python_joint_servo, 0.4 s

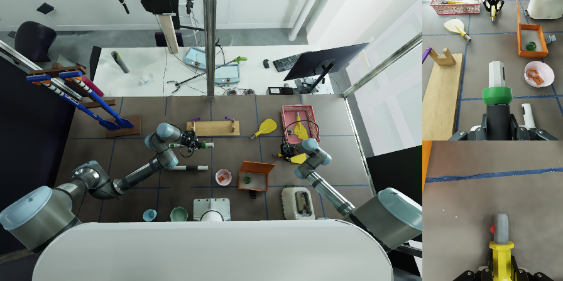R joints 54 -94 90 -46 130 -33, 434 -558 20, 1 17 -99, 100 -9 -1, 26. L joints -44 -124 -100 -119 -133 16, 468 83 230, -2 -51 -86, -100 4 0, 37. Camera 152 -4 1276, 32 0 -95, -2 -100 -1
right.servo_j([0.945, -1.640, 1.563, -0.802, 2.276, -0.581])
right.gripper.move(0.026)
left.servo_j([-0.775, -2.158, -1.739, -2.072, -2.314, 0.272])
left.gripper.move(0.037)

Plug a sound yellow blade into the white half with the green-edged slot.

right.servo_j([0.947, -1.643, 1.565, -0.788, 2.272, -0.583])
right.gripper.move(0.000)
left.gripper.move(0.000)
